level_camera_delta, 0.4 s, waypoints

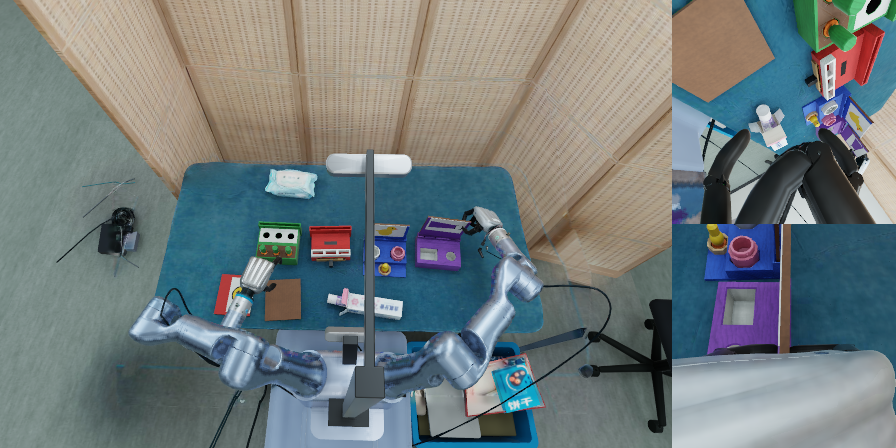R 450 1221 632, -69 72 6, 9 0 100, 6, tips -4 101 104, -23 107 135, -25 80 84, -39 82 69, -57 80 62. L -190 1197 448, 67 72 15, 27 -43 86, 63, tips 33 84 127, 56 135 144, 46 80 85, 53 84 62, 67 80 48. Camera 1366, 0 88 47, 100 0 0

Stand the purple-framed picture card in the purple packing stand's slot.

R501509499500499499494t500500501i500500500 L500500500500500500504t500500500
